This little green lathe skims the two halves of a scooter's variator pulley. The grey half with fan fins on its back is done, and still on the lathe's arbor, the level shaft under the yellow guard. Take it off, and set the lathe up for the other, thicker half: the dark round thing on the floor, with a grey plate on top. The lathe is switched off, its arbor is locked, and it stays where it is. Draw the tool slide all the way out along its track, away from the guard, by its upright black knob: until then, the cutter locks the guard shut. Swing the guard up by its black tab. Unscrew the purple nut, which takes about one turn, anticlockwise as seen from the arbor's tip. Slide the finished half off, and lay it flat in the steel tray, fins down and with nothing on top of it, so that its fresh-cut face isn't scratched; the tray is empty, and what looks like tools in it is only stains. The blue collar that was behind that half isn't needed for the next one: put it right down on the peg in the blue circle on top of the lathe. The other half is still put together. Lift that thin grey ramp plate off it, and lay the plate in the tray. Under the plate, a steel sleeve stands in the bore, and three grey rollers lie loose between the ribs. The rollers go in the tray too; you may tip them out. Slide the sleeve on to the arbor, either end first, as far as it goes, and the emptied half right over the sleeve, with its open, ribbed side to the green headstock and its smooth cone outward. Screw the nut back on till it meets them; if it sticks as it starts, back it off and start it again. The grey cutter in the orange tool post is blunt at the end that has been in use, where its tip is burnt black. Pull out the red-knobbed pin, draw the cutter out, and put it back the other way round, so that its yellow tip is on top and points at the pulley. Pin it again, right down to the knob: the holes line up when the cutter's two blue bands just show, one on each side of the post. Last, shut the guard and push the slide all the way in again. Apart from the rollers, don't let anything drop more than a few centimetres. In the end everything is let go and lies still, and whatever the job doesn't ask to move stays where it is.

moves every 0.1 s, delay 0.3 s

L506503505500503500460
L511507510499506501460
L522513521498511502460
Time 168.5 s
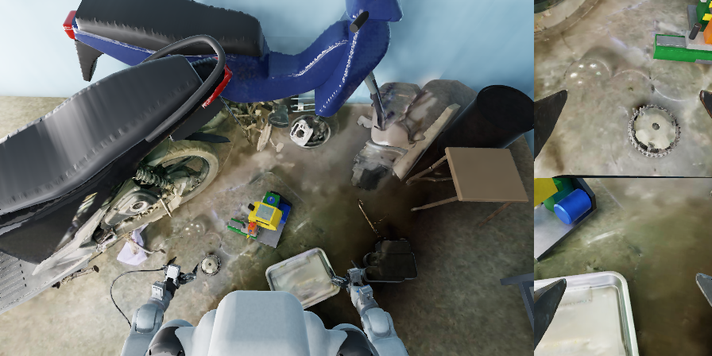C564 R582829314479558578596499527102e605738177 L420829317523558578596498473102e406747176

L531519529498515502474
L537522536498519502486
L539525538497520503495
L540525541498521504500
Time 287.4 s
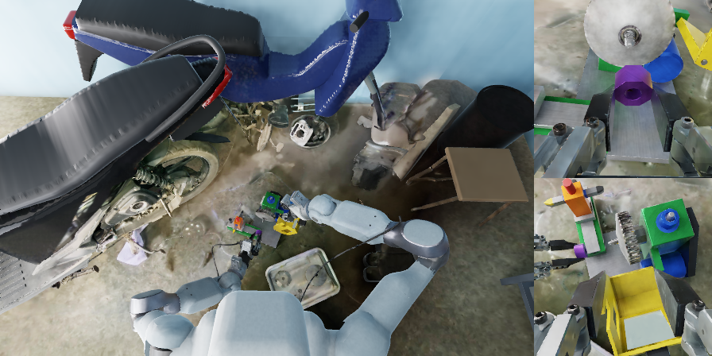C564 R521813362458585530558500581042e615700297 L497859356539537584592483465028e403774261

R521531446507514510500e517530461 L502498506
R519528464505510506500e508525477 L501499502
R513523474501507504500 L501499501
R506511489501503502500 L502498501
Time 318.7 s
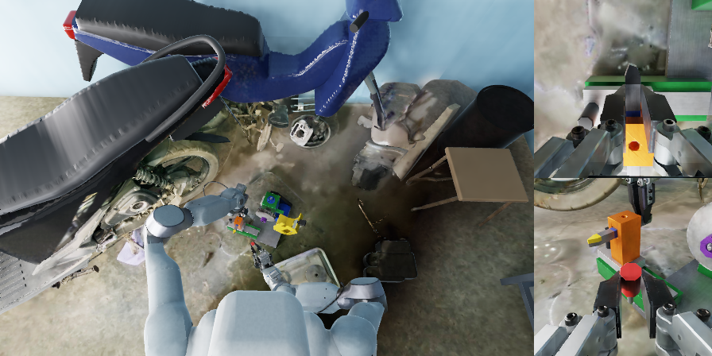C564 R486852340451531582586500551016e593771272 L473858377505599513593500464012e420724319

hold
hold
hold
hold
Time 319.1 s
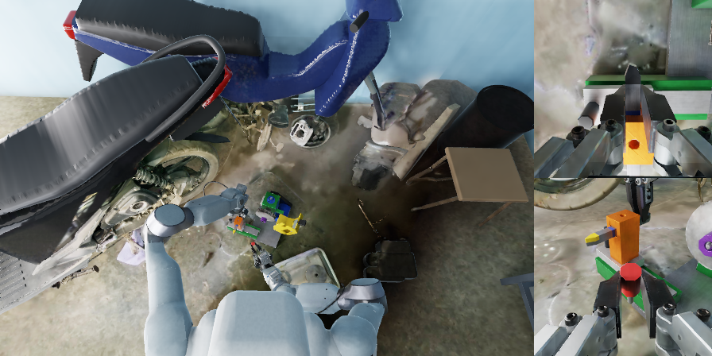C564 R487852340451531582586500551016e593771272 L473858376505599513593500463012e421723320

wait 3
L500499501
hold
L500499502
L501499503e509491505
L502499506e513490507
L502498509
L501499507
L502499507
L503499509
L503499509e512495504
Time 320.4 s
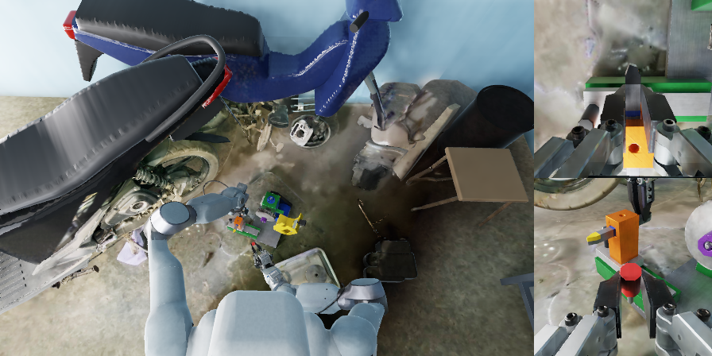C564 R487852341452531582586500551016e593771272 L474858377505599512593500463012e424720321

L502499509e513494505
L502499509
L502499508
L502500508
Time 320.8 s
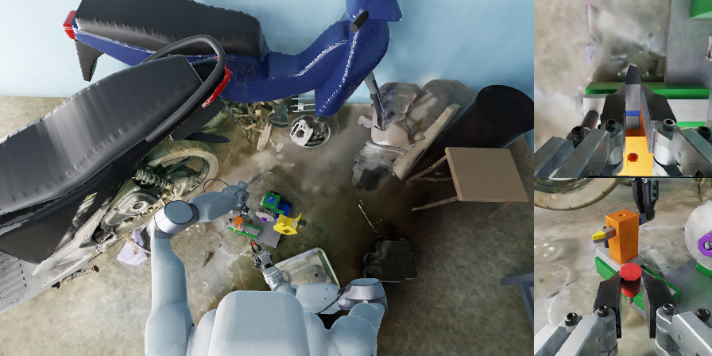C564 R487852341452531582586500551016e593771272 L475858380505599512593500464012e427720322

L503500509
L502499508
L502500508
L503500509e511499502
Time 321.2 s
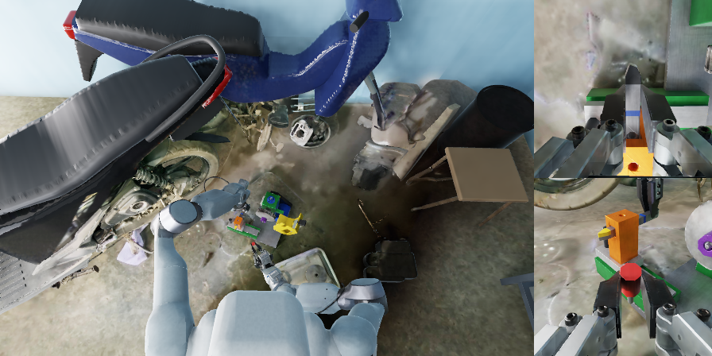C564 R487852341452531582586500551016e593771272 L476858382505599512593500463012e430720323

L503500508e511498503
L502499508
L503499509
L502500507
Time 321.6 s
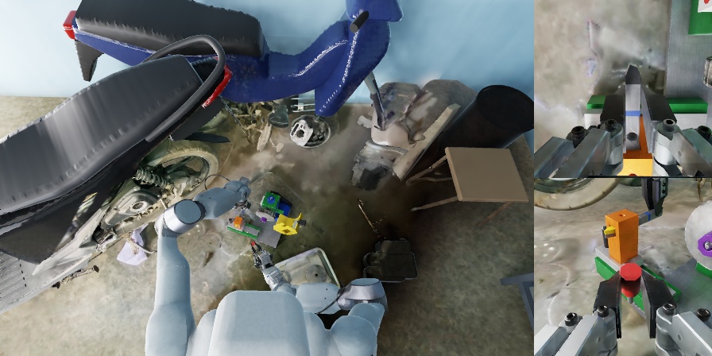C564 R487852341452531582586500551016e593771272 L476858384505599512593500464012e433720323

L503500508
L503500508
L503500507
L503500507
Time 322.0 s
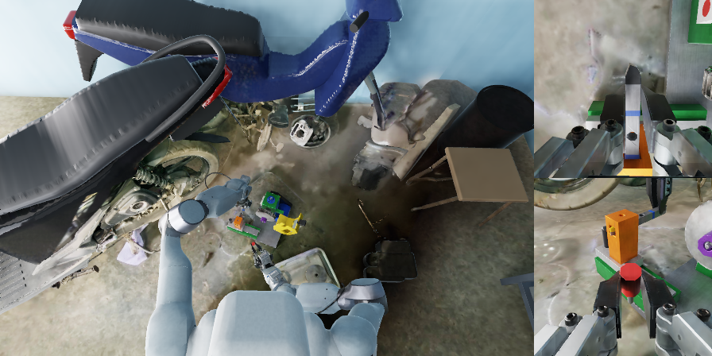C564 R487852341452531582586500551016e593771272 L477858387505599512593500464012e436721323

L503500508
L502500507
L502501506
L503501506
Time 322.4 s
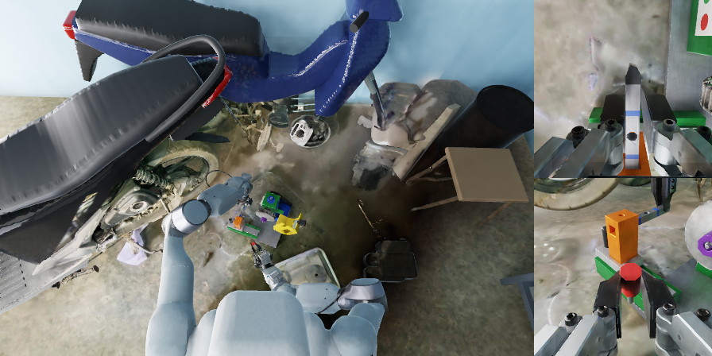C564 R487852341452531582586500551016e593771272 L478858390505599513593500464012e438722323

L502501505
L501501502
hold
hold
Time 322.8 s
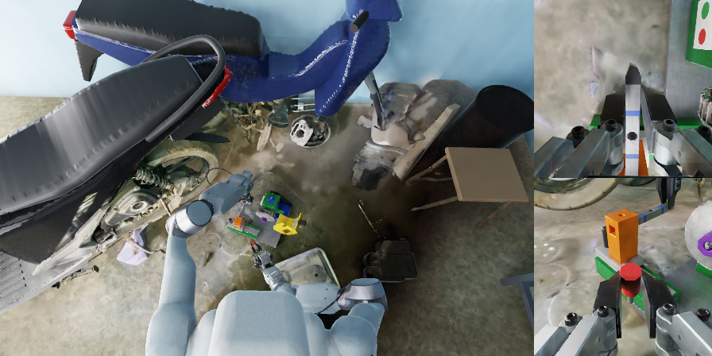C564 R487852341452531582586500551016e593771272 L479857392505599513593500464012e440723323

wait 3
L502501505
L504501510
L505497515502500500490
L504493515504500499490
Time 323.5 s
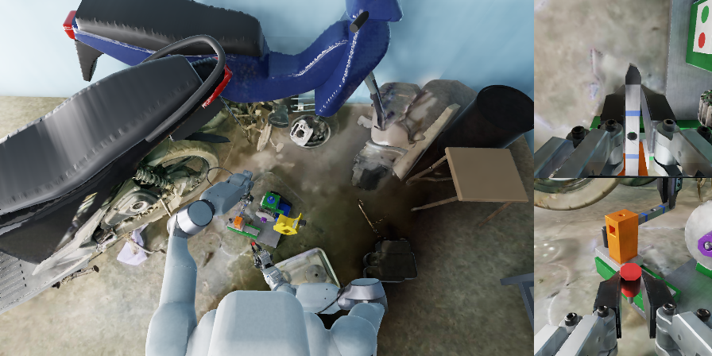C564 R487852341452531582586500551016e593771272 L480858393505599513593500463012e441724323

L501487509506504498490
L498483504508509498490
L492480495509520497490
L491480486510529497490
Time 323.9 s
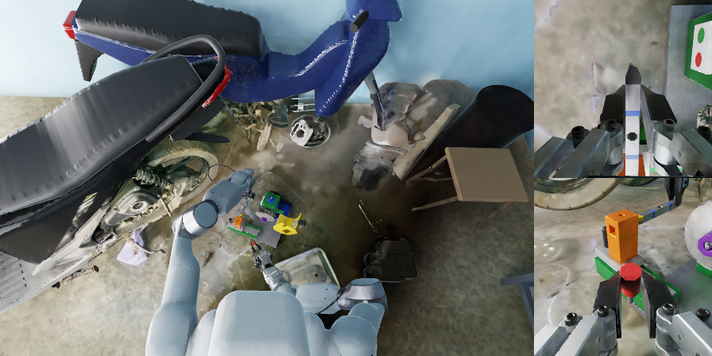C564 R487852341452531582586500551016e593771272 L481857397506598516592501462012e443724323

L486482478510533499490
L487484473510535501490
L487488469510535503490e467474492
L486490467511535505490e470478491
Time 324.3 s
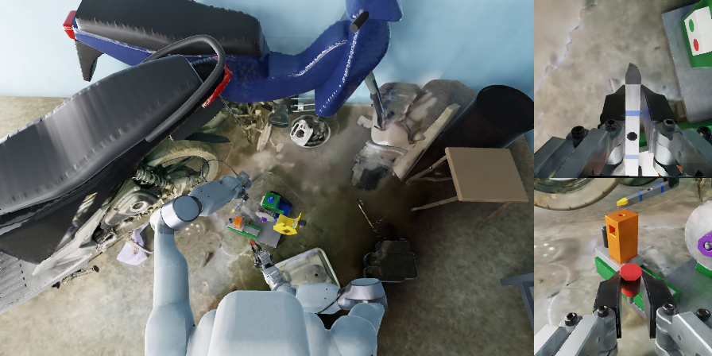C564 R487852341452531582586500551016e593771272 L477849397516595528575507435012e430712324

L488492465511534505490
L488493464511534506490
L485495464510534508490
L485497464509534510490
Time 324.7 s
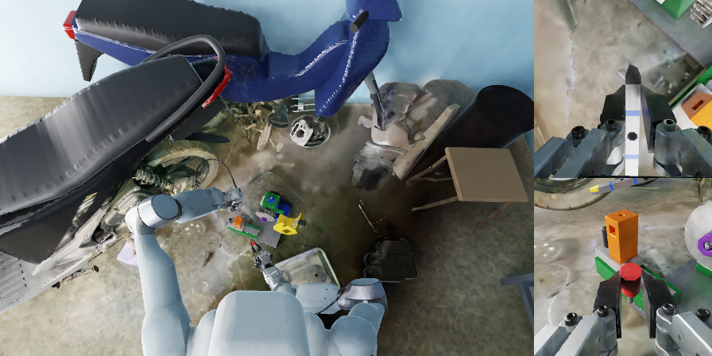C564 R487852341452531582586500551016e593771272 L470844386527591533531524408012e419701321

L487498464509534511490e500483498
L489500463508534511490e502486499
L489503462507533512490
L489504462507533514490
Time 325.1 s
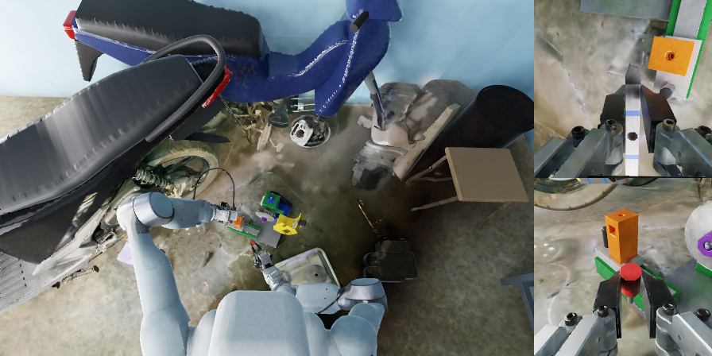C564 R487852341452531582586500551016e593771272 L464843372532589532477540411012e418692321

L490505462507533514490
L489506462506533514490e514493503
L492508464502533514490e512497503
L495509468499532513490
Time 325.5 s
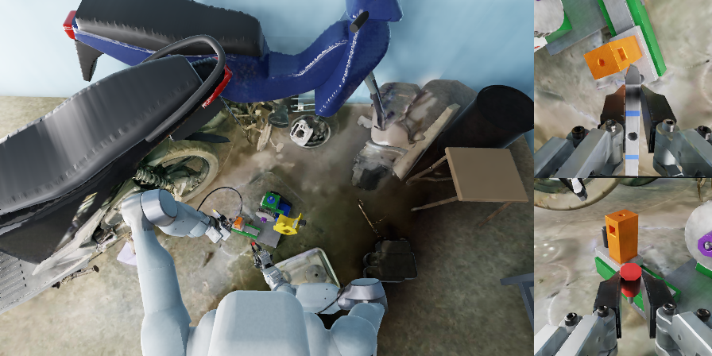C564 R487852341452531582586500551016e593771272 L459845357529592527430540441012e423687322

L499511475495532513490
L499514477490531515490e528505505
L502515484488530515490e522511505
L507516488487528513490
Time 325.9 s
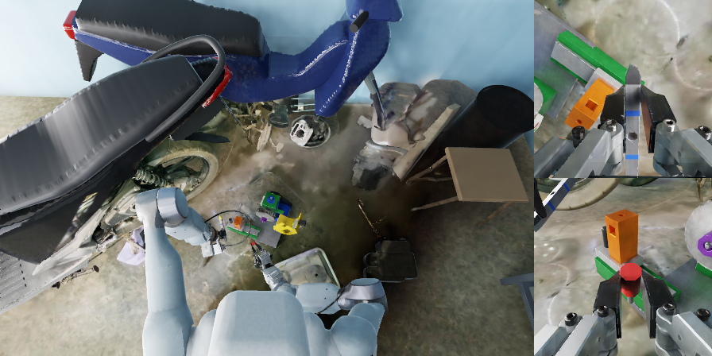C564 R487852341452531582586500551016e593771272 L455849343522596516404524485012e433686323

L510513494489522510490
L507511498492516508490e509519502
L504508506496509504490e489517501
L509507511498502500490
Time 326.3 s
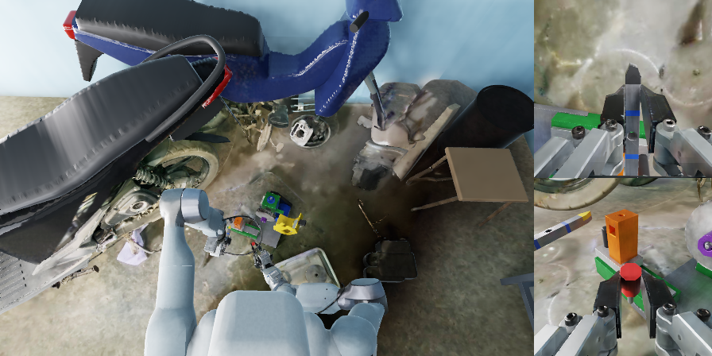C564 R487852341452531582586500551016e593771272 L456855334502600492403504525012e445690326

L505503509
L503501504e494503500
L502500499e493501500
L502500499
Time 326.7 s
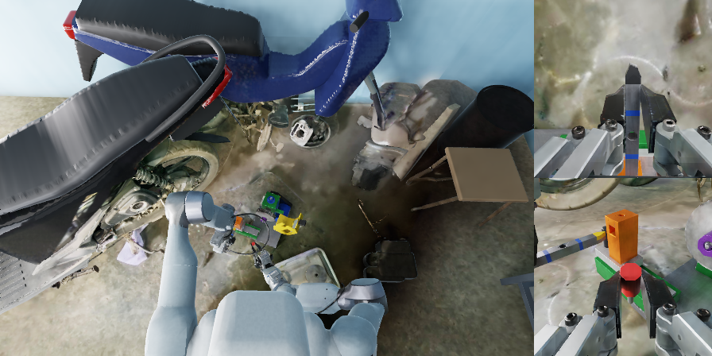C564 R487852341452531582586500551016e593771272 L457858336495599486407501537012e447696326

L502499499
hold
hold
hold
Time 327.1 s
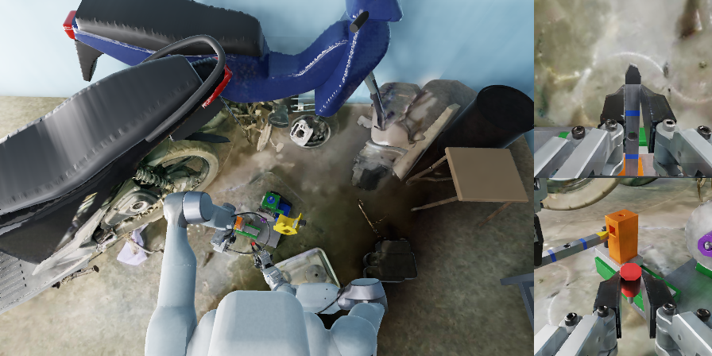C564 R487852341452531582586500551016e593771272 L457859337495599486407501537012e445697326

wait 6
L500500502503501499490
L500501505506502498490
L501501505504501499490e477503498
L501500504e473507498
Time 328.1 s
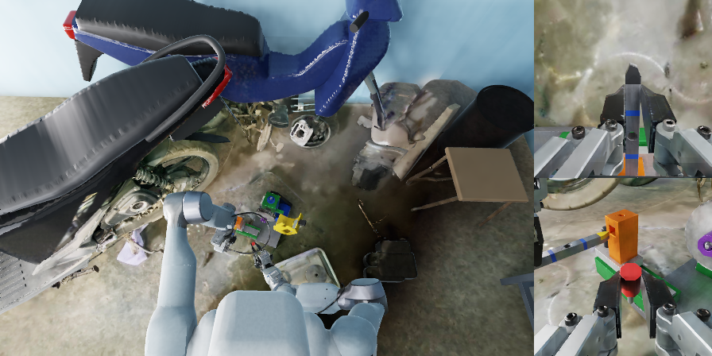C564 R487852341452531582586500551016e593771272 L458858337496599487407501537012e444697326

L506501504
L506501506
L504501509e484509498
L504500510e479510497
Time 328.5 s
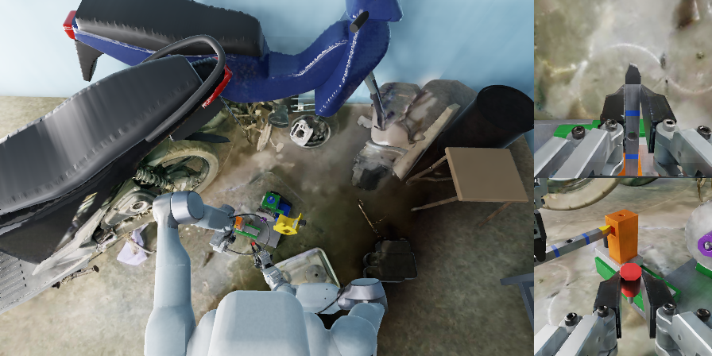C564 R487852341452531582586500551016e593771272 L457858339496600491407500538012e438697326

L505501509
L505501508
L503501507
L503501507e489509498
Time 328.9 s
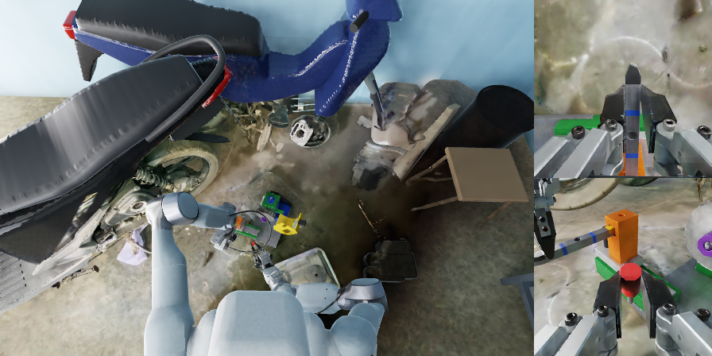C564 R487852341452531582586500551016e593771272 L459858341496600491407500538012e433700325

L504501508e487510497
L504501507
L504501507
L503501507
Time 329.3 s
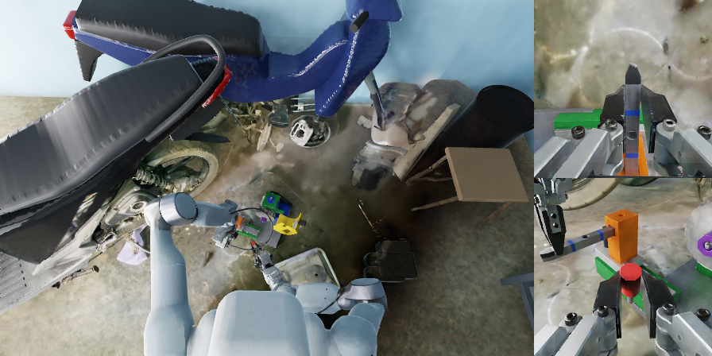C564 R487852341452531582586500551016e593771272 L460858344496600491408500538012e431702325

L503501507
L503502507e495507499
L503502507e495508499
L504501506
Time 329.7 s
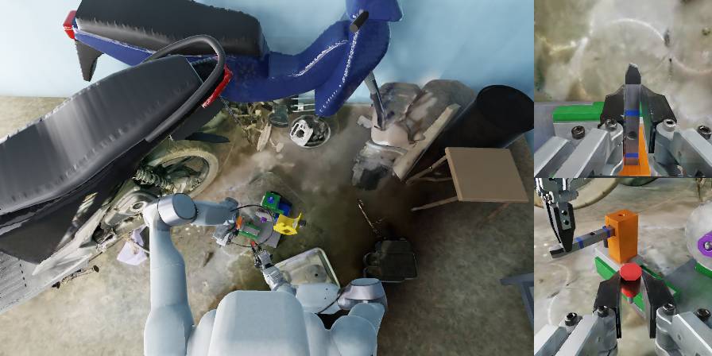C564 R487852341452531582586500551016e593771272 L461858346497600491407500538012e430703325

L503501506
L503501507
L503501506
L503501507
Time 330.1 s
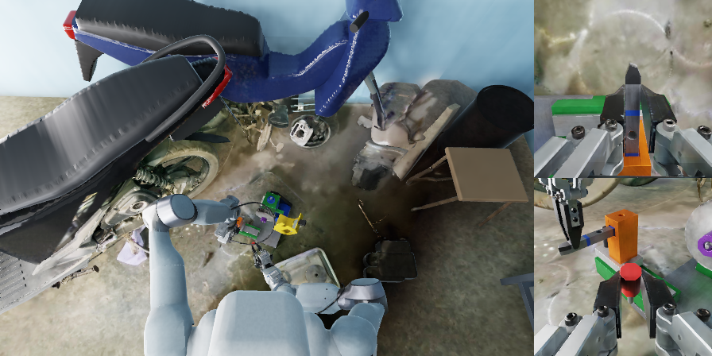C564 R487852341452531582586500551016e593771272 L462858349497600491407500538012e429705324

L503501507
L503501507e498506499
L503502507e498507499
L504502508
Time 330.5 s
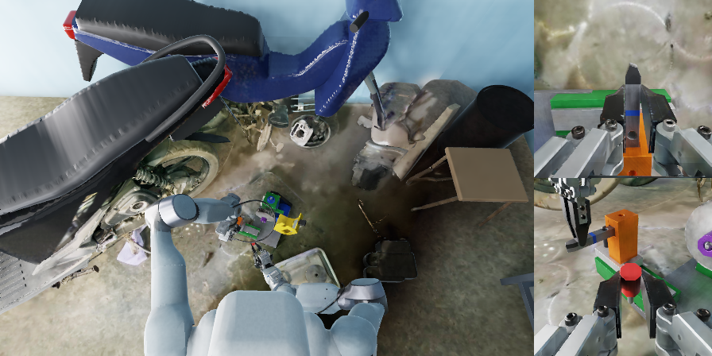C564 R487852341452531582586500551016e593771272 L463858351497600491407500538012e430706325

L503501507
L503501507
L503501507
L503501507
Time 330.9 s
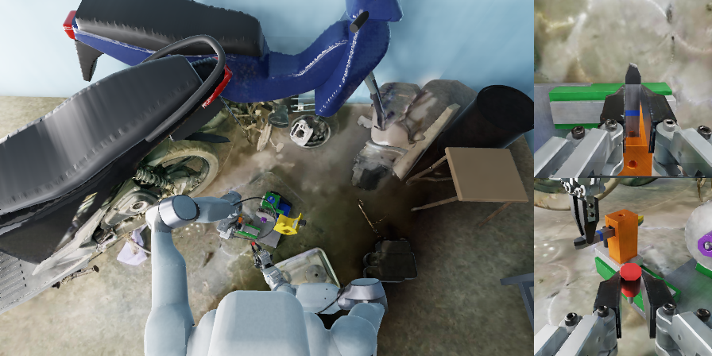C564 R487852341452531582586500551016e593771272 L464858354497600491407500538012e431708324

L503501507
L503501507
L502501506
L501501504
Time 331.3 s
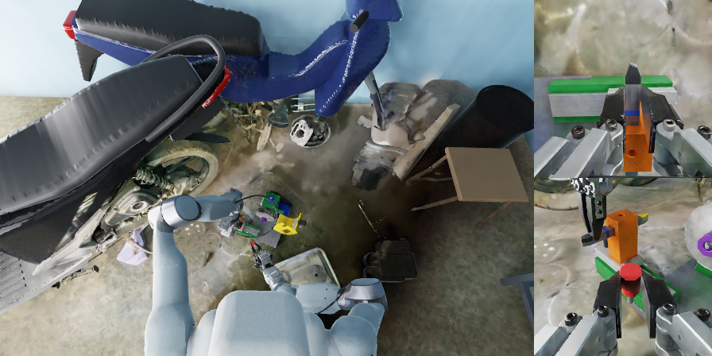C564 R487852341452531582586500551016e593771272 L465858356497600491407500538012e432709325

L501501502
L501501501
L501501501
hold
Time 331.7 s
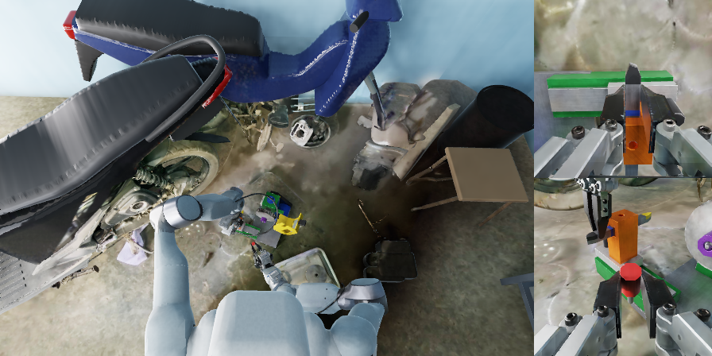C564 R487852341452531582586500551016e593771272 L465858358497600491407500538012e433709325

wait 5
L500501500500500500519
L500501500500500500519
L500500500500500500515
hold
hold
hold
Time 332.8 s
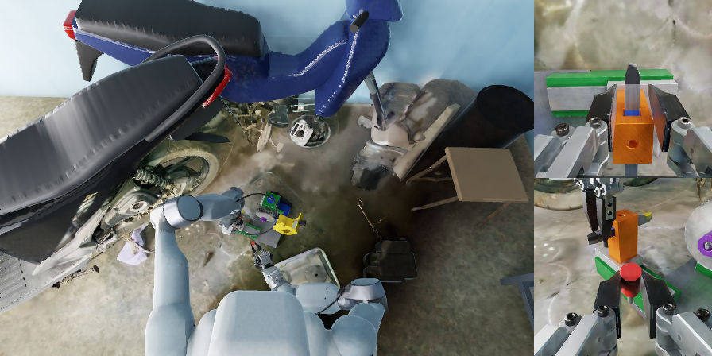C564 R487852341452531582586500551016e593771272 L465859358497600492407500538027e433709325

hold
L500491499
L500482499
L495474500503495496500
L490472500505490494500
L481478498509481489500
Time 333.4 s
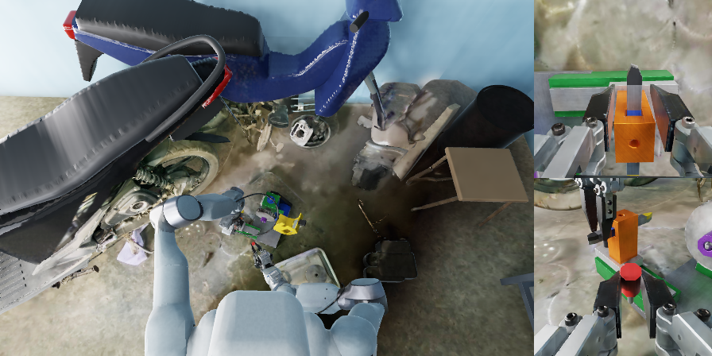C564 R487852341452531582586500551016e593771272 L466857358497600491408500538029e431707324

Re502503493 L480483497513475484500
R496496506499500499490e502501496 L476488493510471484508
R493492511497501499490 L483489494507470483508
R484479523496501498490 L487490501503468484506
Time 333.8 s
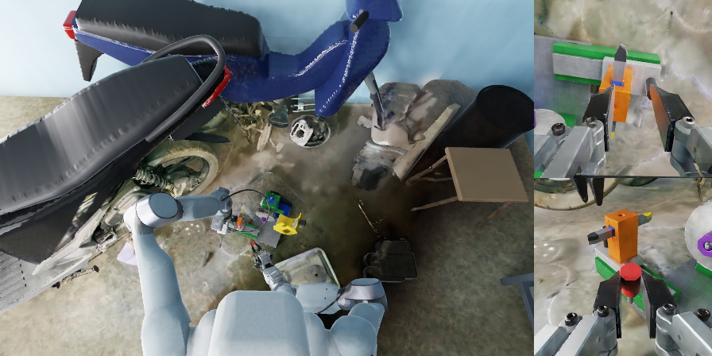C564 R487852341451531582586500551016e593771272 L460847360510599505402509518029e416699320

R478472531495501497490 L486493503499466485500
R472464536495501498490 L490496506495466485500
R472465535494501498490 L490498507492466484500
R473467535494501497490 L489498511493469486500
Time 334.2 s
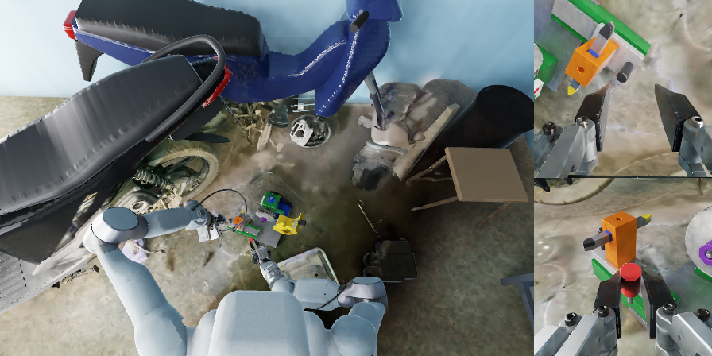C564 R484849346454538580587499550016e593770274 L452843360526594522409531473037e393699307

R474468535495501497490e482498518 L488499511493471488500
R478483530497501499490e480503510 L492500507495480492500
R483499525 L493500505497487495500
R493513515 L496500502498493497500e495506493
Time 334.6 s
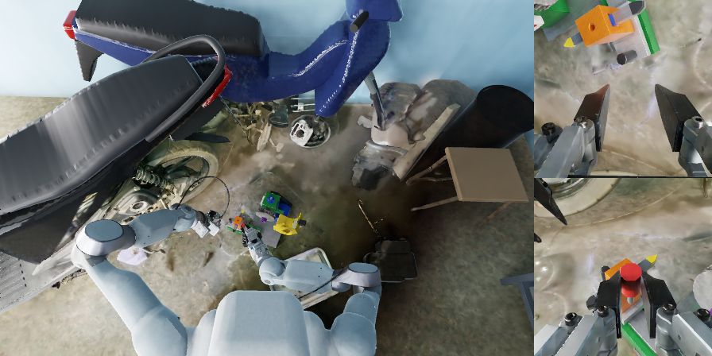C564 R474837361458549577587499549016e588766283 L449841363535590526441543432037e384704299

R499515509 L497501501
R500515504
R500515500
R499510498 L498500500
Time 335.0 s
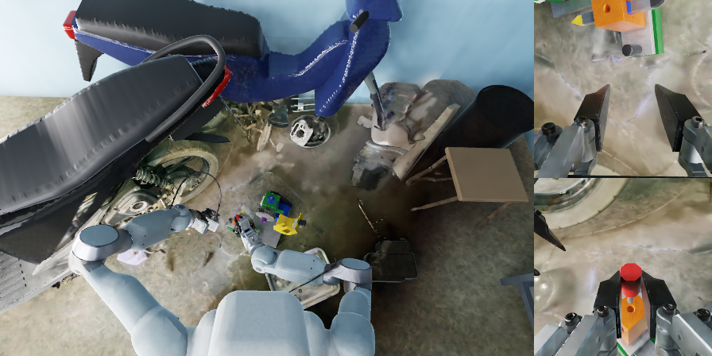C564 R468836369458550576588500548016e582768286 L447841365536589528456543421037e382706296

R499504498 L498500500
R498501498
R498500498
R498500498
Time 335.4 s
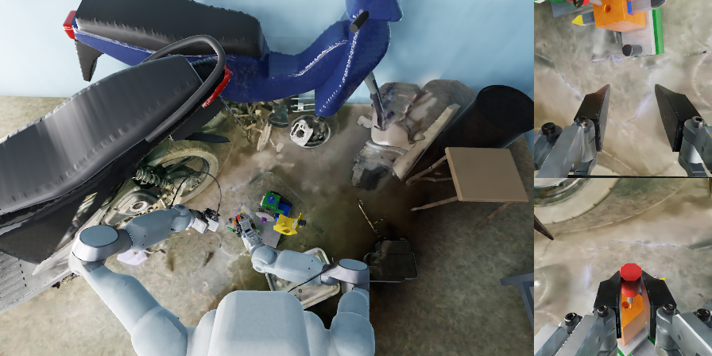C564 R469841370459550576588500548016e580768286 L447841365536589528456543421037e382707296

R498501498
R498501499
R498501498
R498501498
R498501498
R498501498
R498501498
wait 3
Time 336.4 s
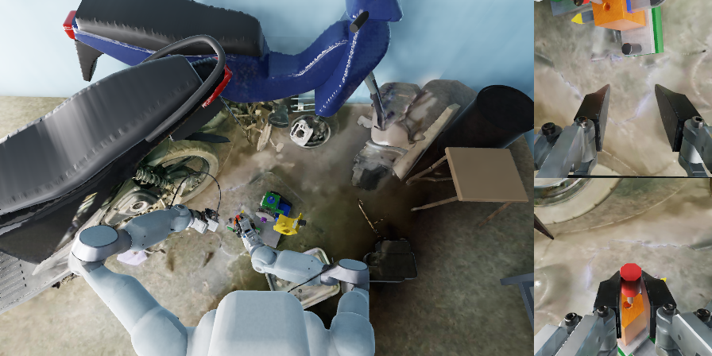C564 R468841369459550576588500548016e580769286 L447841365536589528456543421037e382707296

R499501501498499499490
R499503501497499499490
R499502503
R500503503
R500504503
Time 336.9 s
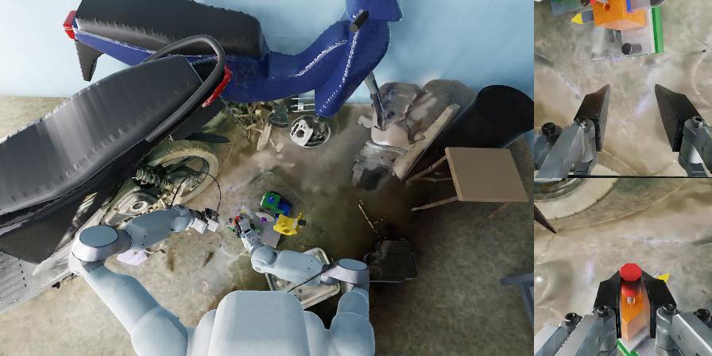C564 R468842369458552575587500549016e580769286 L447841365536589528456543421037e382707296

R501505502
R500506501
R500507500
R501508500
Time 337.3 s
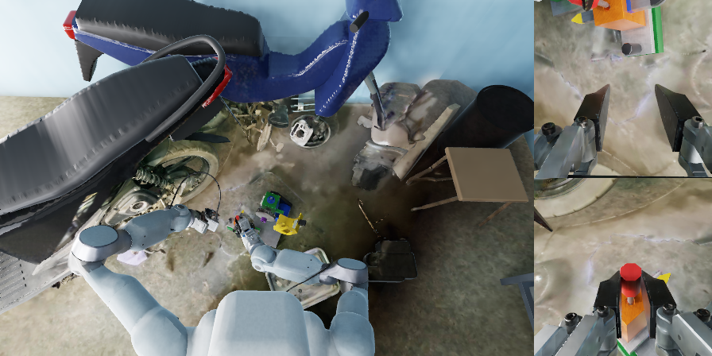C564 R468843370458552574587500549016e579769286 L447841365536589528456543421037e382707296

R501508500
R501507500
R501507500
R501507500
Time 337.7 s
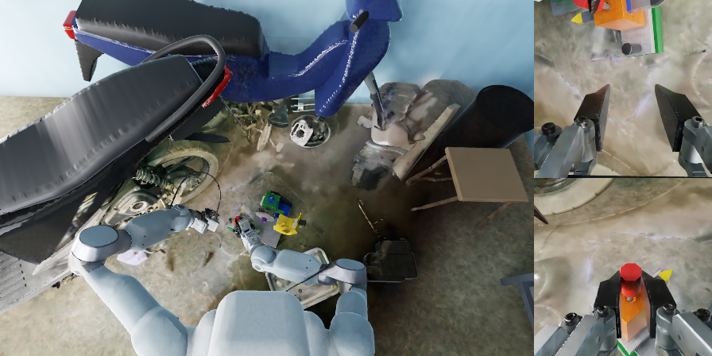C564 R468846370458552574587501549016e578769286 L447841365536589528456543421037e382707296

R501506500
R500507500
R500508500
R501506500
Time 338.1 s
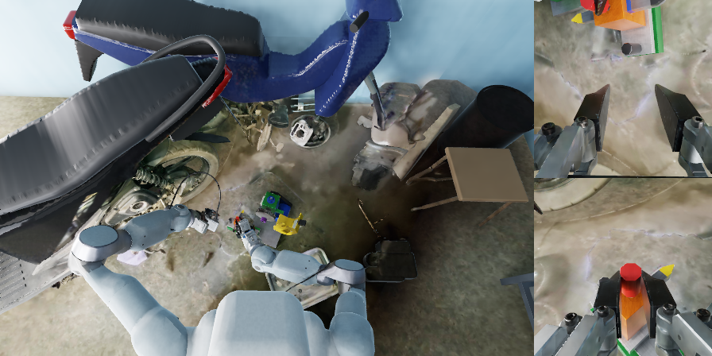C564 R468848370458552574587501549016e577770286 L447841365536589528456543421037e382707296

R501503500
R500500500
hold
hold
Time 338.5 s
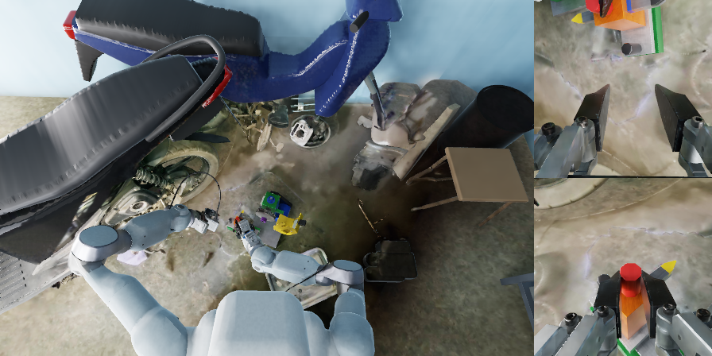C564 R467850370458552575587501549016e576770285 L447841365536589528456543421037e382707296

hold
R500500500500500500525
R500500500500500500525
R500500500500500500520
R500500500500500500506
hold
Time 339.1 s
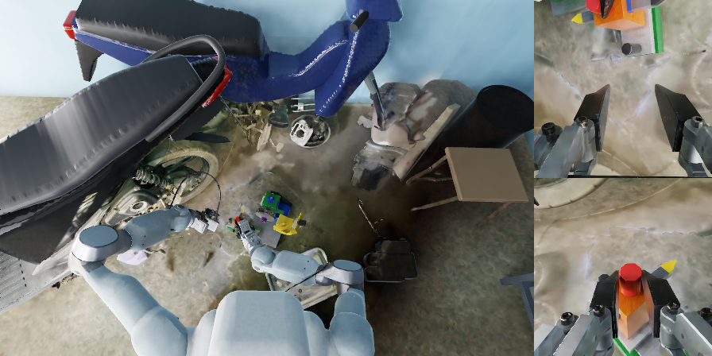C564 R467850370458552575587500549027e576770285 L447841365536589528456543421037e382707296

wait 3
R504496493
R508491487
R514486478500499501500
R518482473501498501500
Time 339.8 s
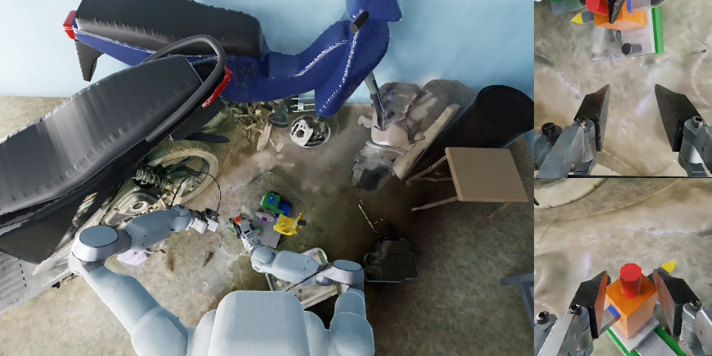C564 R468849369458552575587500549040e577770285 L447841365536589528456543421037e382707296

R531481469502493503500 L501503501498496499500
R541480468503488505500 L502505501496492498500
R553481470504487505500e567470471 L505511502492485495500
R551478469505486505500e561467467 L508514502489480492500
